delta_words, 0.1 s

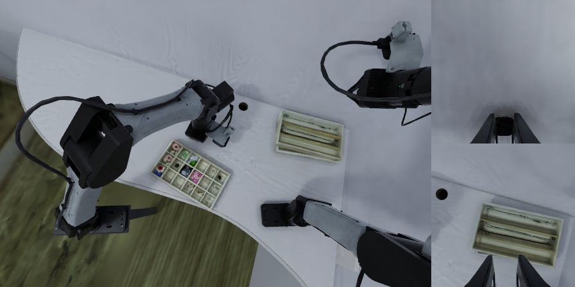R 338 355 233, 1 88 47, 100 -1 -1, 19. L -6 655 234, -1 100 -1, -41 -1 -91, 14. Camera 668, 7 95 29, 100 -7 0

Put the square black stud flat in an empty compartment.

R right 0 open 1 L right 24 up 40 near 52 cw 3 close 4
